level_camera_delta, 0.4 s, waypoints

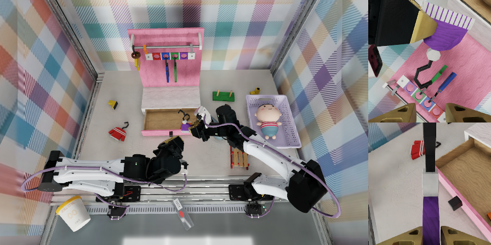R 27 746 396, -85 44 28, 43 29 86, 9. L -35 687 321, 34 30 89, -74 67 6, 21. Camera 954, 0 87 50, 100 1 0

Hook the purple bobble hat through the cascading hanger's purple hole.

R507470581532542504491 L504509497499503504501
